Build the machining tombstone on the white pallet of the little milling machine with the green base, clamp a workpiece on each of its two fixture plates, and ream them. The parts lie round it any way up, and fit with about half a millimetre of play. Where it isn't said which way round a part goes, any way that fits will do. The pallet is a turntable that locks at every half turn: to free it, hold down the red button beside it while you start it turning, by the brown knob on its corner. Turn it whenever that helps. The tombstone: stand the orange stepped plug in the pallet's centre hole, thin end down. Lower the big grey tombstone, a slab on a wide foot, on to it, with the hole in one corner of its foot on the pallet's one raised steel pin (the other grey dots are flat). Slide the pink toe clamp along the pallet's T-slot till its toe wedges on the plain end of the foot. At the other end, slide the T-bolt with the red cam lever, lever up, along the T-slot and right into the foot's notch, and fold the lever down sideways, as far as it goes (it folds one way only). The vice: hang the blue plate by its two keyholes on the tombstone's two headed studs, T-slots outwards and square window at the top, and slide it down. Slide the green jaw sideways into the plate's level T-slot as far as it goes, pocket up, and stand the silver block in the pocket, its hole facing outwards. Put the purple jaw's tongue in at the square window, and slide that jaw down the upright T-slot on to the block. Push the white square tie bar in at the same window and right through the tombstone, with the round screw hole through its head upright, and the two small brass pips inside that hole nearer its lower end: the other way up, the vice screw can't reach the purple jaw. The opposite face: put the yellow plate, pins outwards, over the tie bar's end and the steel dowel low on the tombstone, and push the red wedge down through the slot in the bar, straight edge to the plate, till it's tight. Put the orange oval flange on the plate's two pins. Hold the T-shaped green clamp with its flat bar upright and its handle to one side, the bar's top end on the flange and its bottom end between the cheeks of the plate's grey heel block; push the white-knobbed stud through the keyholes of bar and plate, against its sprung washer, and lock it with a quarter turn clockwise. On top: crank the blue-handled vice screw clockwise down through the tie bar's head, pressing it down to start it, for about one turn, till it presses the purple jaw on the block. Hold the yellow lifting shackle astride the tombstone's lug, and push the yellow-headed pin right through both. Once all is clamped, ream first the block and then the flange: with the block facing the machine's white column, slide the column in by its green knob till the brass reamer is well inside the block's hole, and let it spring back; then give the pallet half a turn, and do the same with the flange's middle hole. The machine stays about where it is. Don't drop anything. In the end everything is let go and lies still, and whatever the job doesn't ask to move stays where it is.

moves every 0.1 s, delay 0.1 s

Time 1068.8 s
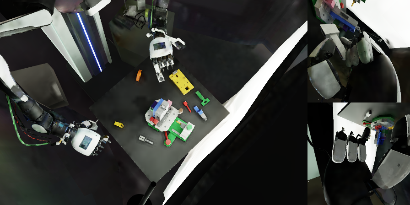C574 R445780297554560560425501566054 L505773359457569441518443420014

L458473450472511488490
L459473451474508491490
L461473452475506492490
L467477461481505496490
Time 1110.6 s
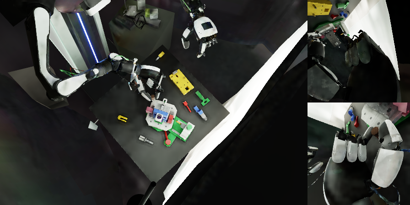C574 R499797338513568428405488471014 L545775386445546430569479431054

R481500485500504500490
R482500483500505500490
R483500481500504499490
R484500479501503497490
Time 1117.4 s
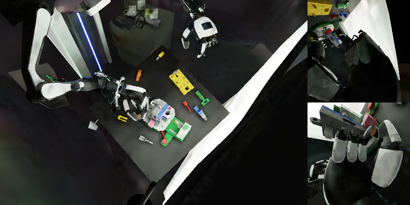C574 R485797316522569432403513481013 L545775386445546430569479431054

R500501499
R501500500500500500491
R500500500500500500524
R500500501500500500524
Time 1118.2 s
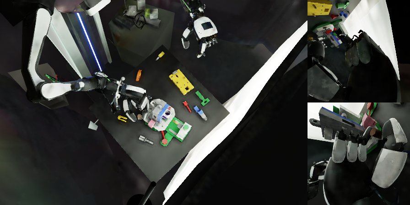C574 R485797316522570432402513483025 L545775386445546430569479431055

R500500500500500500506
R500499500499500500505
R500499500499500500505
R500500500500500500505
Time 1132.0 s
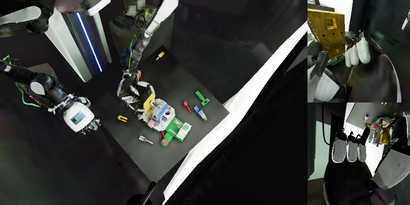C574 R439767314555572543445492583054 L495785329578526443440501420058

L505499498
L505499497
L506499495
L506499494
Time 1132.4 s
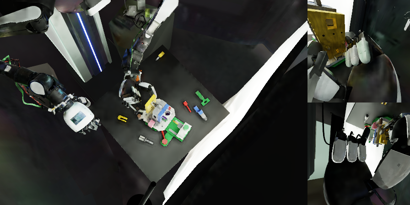C574 R439767314555572543445492583054 L496785328578526442440501420058

L507499495
L507499495
L506499496
L506500497
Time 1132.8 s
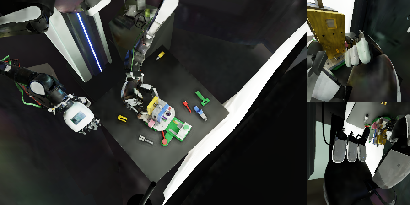C574 R439767314555572543445492583054 L498785326578526442440501420058

L505501498
L504500498
L503498497
L504499496
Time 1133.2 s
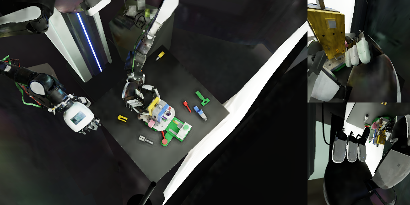C574 R439767314555572543445492583054 L500785325578526442440501420058

L506500496
L507500496
L507500495
L505500497
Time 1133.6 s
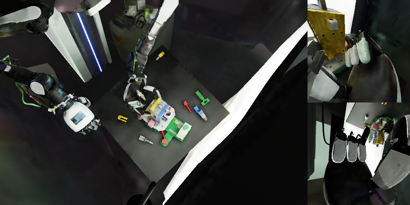C574 R439767314555572543445492583054 L501785324577526442440501420058

L500500500
hold
hold
hold
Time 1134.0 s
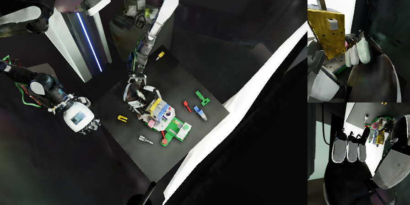C574 R439767314555572543445492583054 L501785324578525442440501420058

hold
L501501500500501501530
L501500500500501500530
L501500500500500500523
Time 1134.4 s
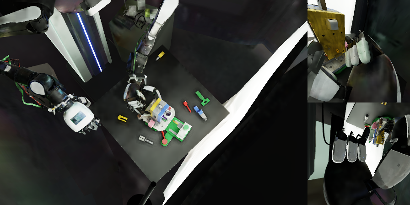C574 R439767314555572543445492583054 L501784324577525442440501420063

L500501500500500500514
L499501500500500500509
L499501501500500500506
L499501501500500500505
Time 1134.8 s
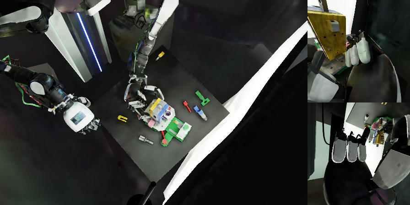C574 R439767314555572543445492583054 L502784324578525442440501420078

hold
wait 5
L489497507
L479493515
L471480524498504500460
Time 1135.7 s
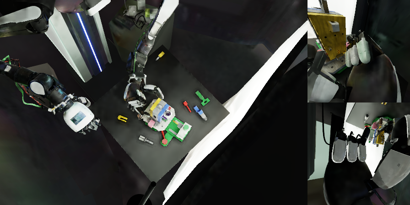C574 R439767314555572543445492583054 L500783326579524443441502419079

L469468530496506499460
L484454530492504488470
L498447527489501479486
L509454521490498474495
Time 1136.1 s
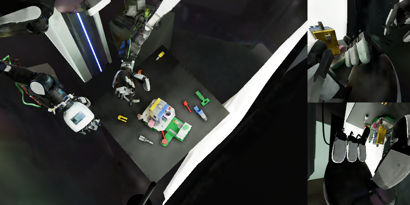C574 R439767314555572543445492583054 L489769336576509436436503424042

L514463516491496472500
L514472512493495471500
L514476510494495470500
L514479508494494470500
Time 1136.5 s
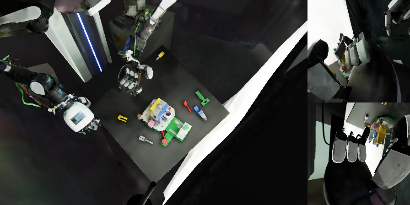C574 R439767314555572543445492583054 L493753342573465442445520419040

L515482507494493470500
L515485505495493470500
L515486505495493470500
L515487504496493470500
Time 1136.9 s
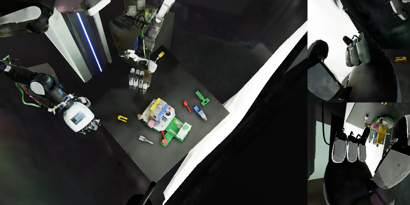C574 R439767314555572543445492583054 L496748344558436450461532414040

L514488504496493470500
L514489504495492470500
L514491504495492469500
L514492503496492470500
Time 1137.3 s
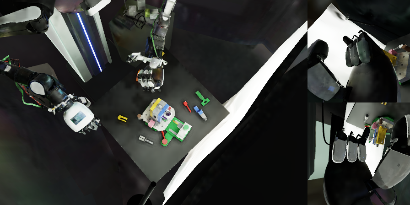C574 R439767314555572543445492583054 L500744346529413459485538409040

L514491503496492470500
L514492503495492469500
L514493503495492469500
L514494502496492470500
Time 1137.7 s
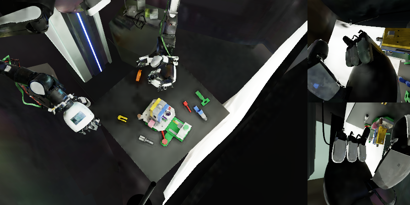C574 R439767314555572543445492583054 L503742346488406467513531406040

L513494502496492470500
L513496502496492470500
L513497503495492470500
L513497503495492470500
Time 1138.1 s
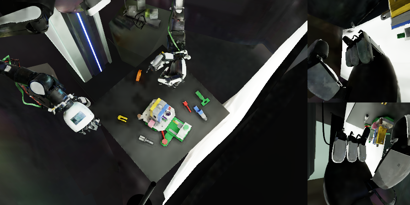C574 R439767314555572543445492583054 L506741347456416469531518407040

L514497502495492470500
L513498502495493470500
L512499502495493470500
L512501502495493470500
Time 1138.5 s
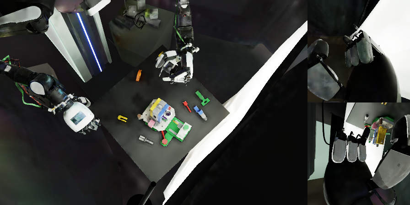C574 R439767314555572543445492583054 L510742347424443468544492410040

L513501502495493470500
L512502501495494470500
L511503501495494470500
L511505501495494470500
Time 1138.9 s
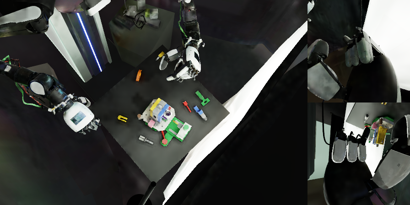C574 R439767314555572543445492583054 L514744347410474464543469415040

L511505501496495471500
L510506501496495470500
L510506501495495470500
L509509501495497470500
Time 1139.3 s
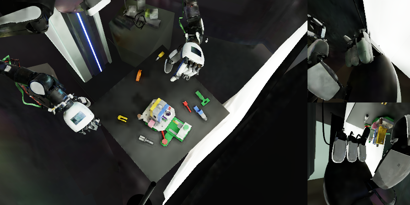C574 R439767314555572543445492583054 L518747347410512457531447421040

L507510500496497470500
L508512499496498470500
L508512500496498471500
L508514499497499470500
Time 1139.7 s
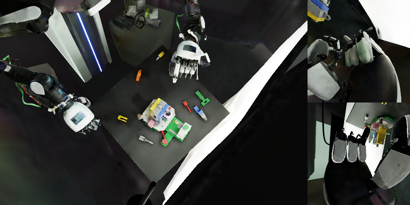C574 R439767314555572543445492583054 L522753346425546452507433426040

L507515499497500470500
L506518498497501470500
L505520498498501470500
L505523498498502470500
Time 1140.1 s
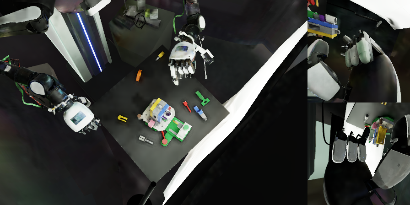C574 R439767314555572543445492583054 L526758346453571447477432430040

L505524497498503470500
L504527496499504471500
L505528495499505471500
L505531495499506470500
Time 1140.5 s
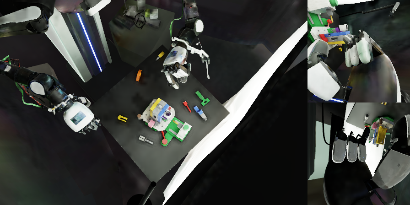C574 R439767314555572543445492583054 L529767344486582444447446434040

L506533495499506470500
L506538494500507471500
L507542492500507471500
L507549490502507473500
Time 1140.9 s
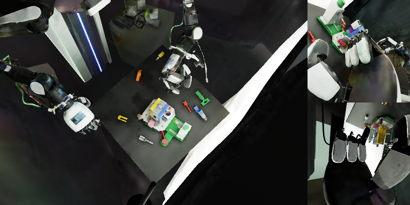C574 R439767314555572543445492583054 L533780342517579441423473442040

L507554489503506475500
L505547489503504484500
L503540490503501494500
L501521493
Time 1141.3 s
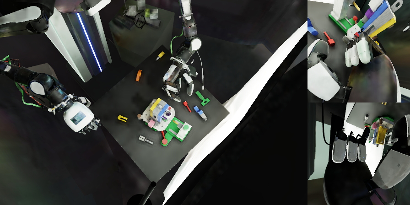C574 R439767314555572543445492583054 L536800339536573442415500447040

L499508496
L497501498
hold
hold
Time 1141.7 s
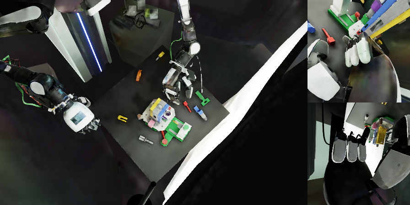C574 R439767314555572543445492583054 L535802338536573442415499447040

hold
L503505498500500500495
L505510497500499500495
L505512497
L500510498
L499507498
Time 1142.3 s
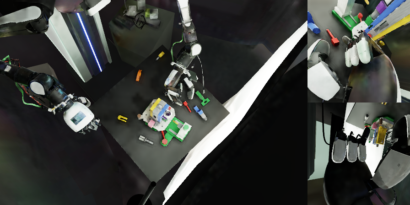C574 R439767314555572543445492583054 L538804337537573442416500446036

L501506498
L502508498500499499500
L502509498
L501509498
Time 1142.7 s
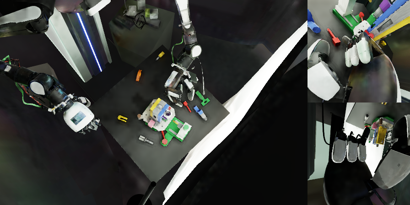C574 R439767314555572543445492583054 L539807336538572442416500445036

L501507498
L500504499500500500466
L499501500500500500466
L499501500500500500482
